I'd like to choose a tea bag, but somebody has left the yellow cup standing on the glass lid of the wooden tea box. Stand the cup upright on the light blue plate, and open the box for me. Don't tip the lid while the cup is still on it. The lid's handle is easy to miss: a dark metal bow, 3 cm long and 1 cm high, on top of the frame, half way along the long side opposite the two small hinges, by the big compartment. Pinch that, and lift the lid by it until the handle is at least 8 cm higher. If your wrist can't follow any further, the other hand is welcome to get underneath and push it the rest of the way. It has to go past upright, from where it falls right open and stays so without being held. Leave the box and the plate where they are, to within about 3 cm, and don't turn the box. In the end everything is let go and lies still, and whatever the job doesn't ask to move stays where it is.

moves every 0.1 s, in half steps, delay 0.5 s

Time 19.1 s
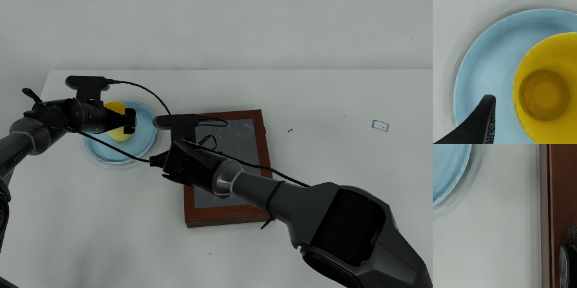C560 R476672339491587548600506506007 L431669362506586551600499490099

R534414506500504554493 L566470509548522500460
R538418506500504554493 L563466511548526500460
R542420506500502554493 L565464511546530502460
R546426506500502554493 L570466505542534500460
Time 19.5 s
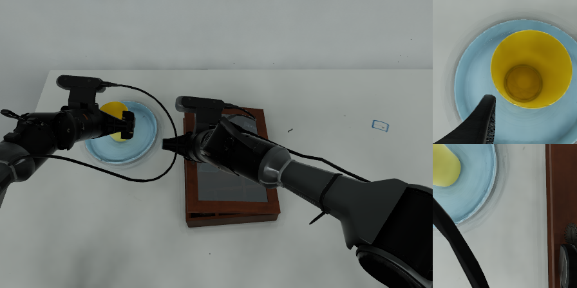C560 R480658340465581547593537505007 L437658356508576564599503484099

R548428506500502554493 L576470501538538496470
R530446505500502540493 L582480490532542495486
R512462503501502524493 L585488482528546493500
R498474502501502512493 L589494470520550489500
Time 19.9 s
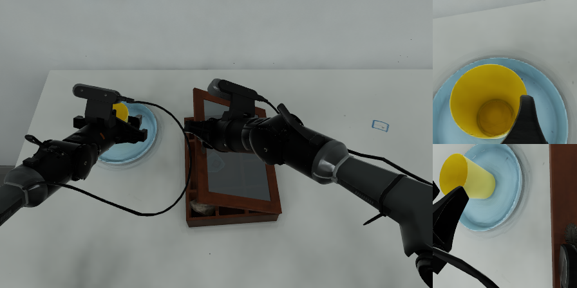C560 R487648340445569546579561504007 L447655357517559579596508473036

R496478500502502508493 L592498462515550487500
R496478500502502506493 L590502452509550486500
R496478500500502506493 L586504446505548486500
R496478500 L562504457502536490500
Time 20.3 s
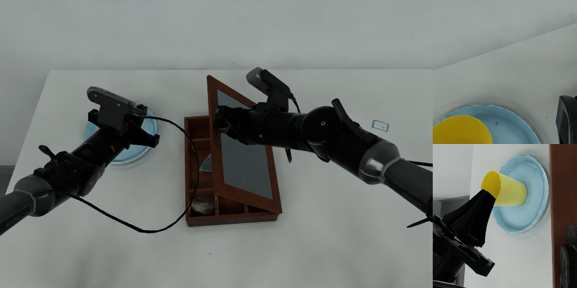C560 R494641341432557546565576503007 L458651357535542584589514456002

R496480500 L562504453497534488500
R496480500 L568504447495536488500
R496482500 L562504451495532488500
R496484502 L562502451496532490500
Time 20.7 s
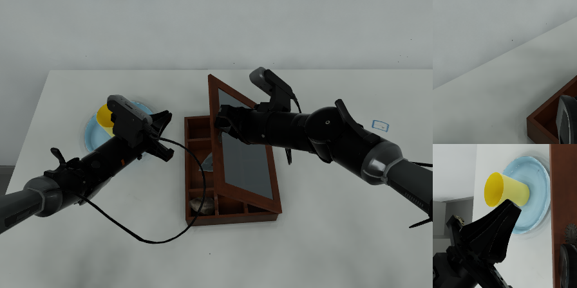C560 R494641341431556546564576503007 L471651351559532574575512435002

R496486502 L560502453494528492500
R496488502 L558500457494526492500
R498490502 L550498464496522492500
R498492502 L537496476498516494500
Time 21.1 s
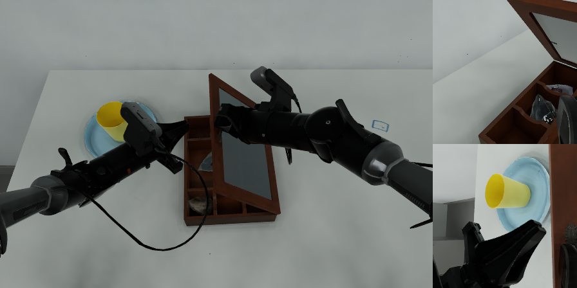C560 R494640341431556547563577501007 L481651344573528562563507423002

R498494502 L533492484500512496500
R498494500 L532492489500510498500
R500496500 L532492491500508498500
L528494493498508498500
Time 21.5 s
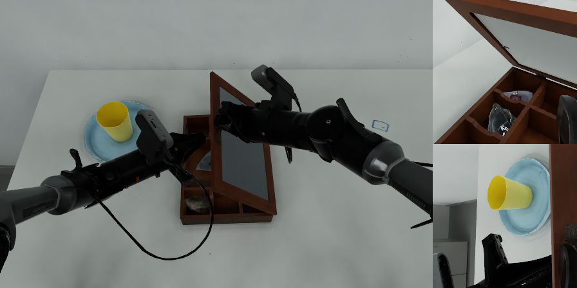C560 R494640341431555547563578500007 L488652337581527552553502415002

L526494495498506498500
L524496495
L526496495498504500500
L520498497
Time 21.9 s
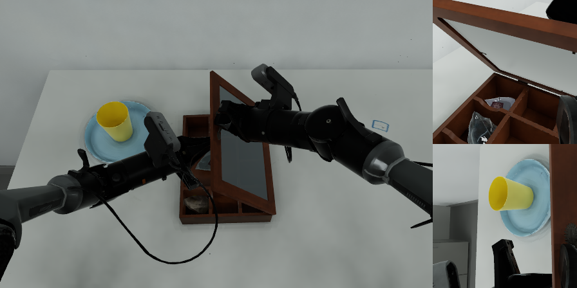C560 R494639341431555547562578500007 L492652336584526548549502413002

L512498501
L506498504
L506498504
L506498504
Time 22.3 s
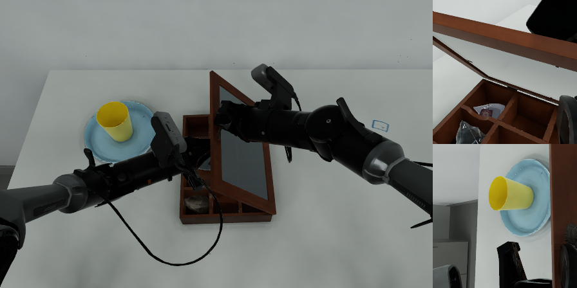C560 R494639341431555547563578500007 L496651334586526545546501411002

L506498504
L504498502
hold
hold
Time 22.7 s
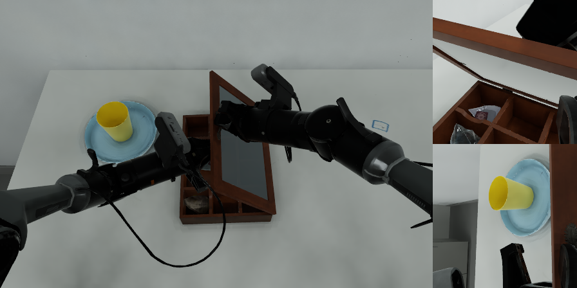C560 R494639341431555547563578501007 L496651334586526545546501411002

hold
R500500500502498500523
R500500500502498500523
R500502500498500500516
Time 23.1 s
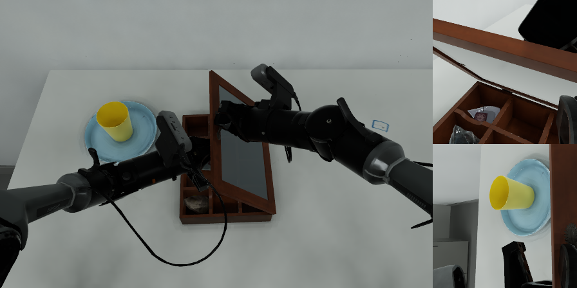C560 R494639341431555547563578501007 L497651334586526545546500411002

R500520498492502500500
R500522498490504500500
R500520498494502498500
R500520500494502498500
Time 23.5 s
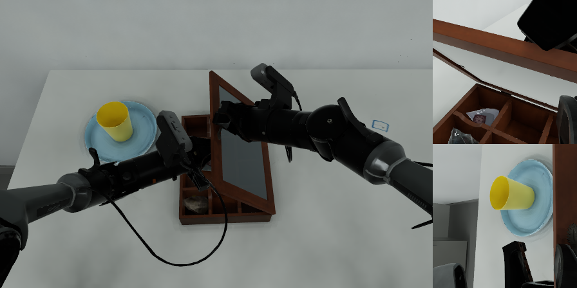C560 R494636341430553548563578506027 L497651334585526545546500411002

R516496489496500498500
R531470477
R541444468502496498500
R545428470504498498500
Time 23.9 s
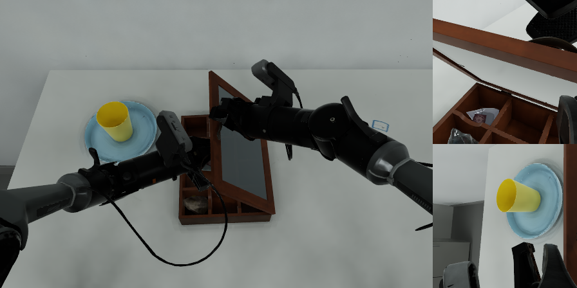C560 R494636341430552548562578505028 L497651334585526545546500411002

R543428474506498494500
R557440477513500485540
R573454479521502479540
R571466485523502479540
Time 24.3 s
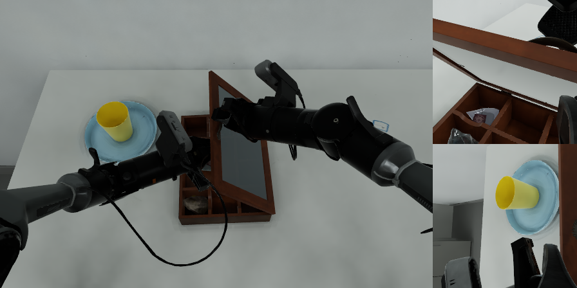C560 R496634340430553547562579502028 L497651334585526545546500411002

R575480483523504475537
R581488478523506471524
R571492483521504475508
R573492483521506473500 L514490501502502498500
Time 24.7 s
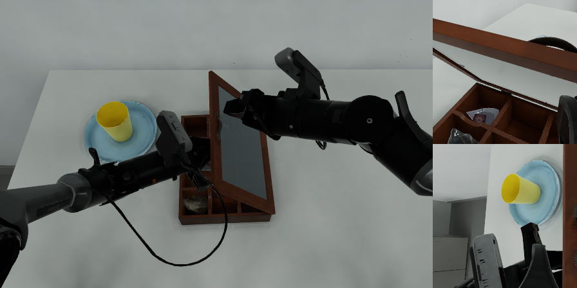C560 R505622335432555549566575508062 L497651334585526545546500411002

R579492480523506471500 L526482503502504498500
R567494483521506473500 L526482503
R571496481521506471500 L538478502500504502500
R577498478523506469500 L548474504
